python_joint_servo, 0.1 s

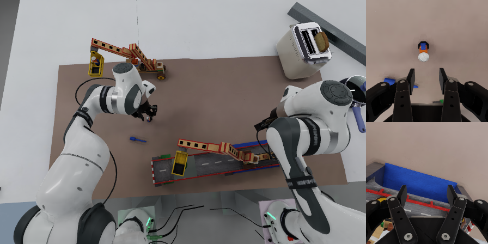R joints -55 -31 63 -117 28 101 -22, 461 -220 237, 0 0 -100, 38 -93 0, 67. L joints 9 19 -24 -102 2 104 -14, 553 308 83, -28 -5 -96, 4 -100 4, 41. Camera 324 140 934, 23 -2 -97, -5 -100 1
right.servo_j([-0.968, -0.539, 1.101, -2.040, 0.481, 1.756, -0.383])
right.gripper.move(0.067)
left.servo_j([0.161, 0.336, -0.422, -1.782, 0.036, 1.818, -0.250])
left.gripper.move(0.041)

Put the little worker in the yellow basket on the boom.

right.gripper.move(0.068)
left.servo_j([0.143, 0.354, -0.414, -1.781, 0.092, 1.852, -0.262])
left.gripper.move(0.042)
